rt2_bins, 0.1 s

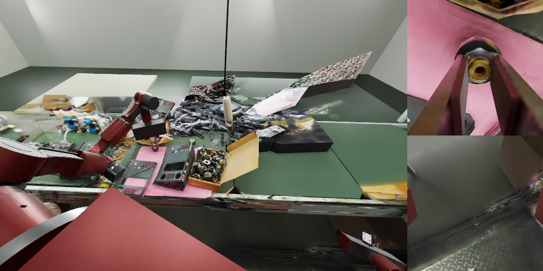R 613 -408 -84, 70 3 -71, 2 -100 -2, 92. L 551 593 51, 0 -5 -100, 75 -66 3, 17. Base. Head 28 40. Camera 83 30 704, 67 36 -65, 48 -88 1

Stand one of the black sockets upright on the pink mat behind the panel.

0 128 128 128 128 128 128 1 128 128 127 128 128 129 169 128 128 128 128 128
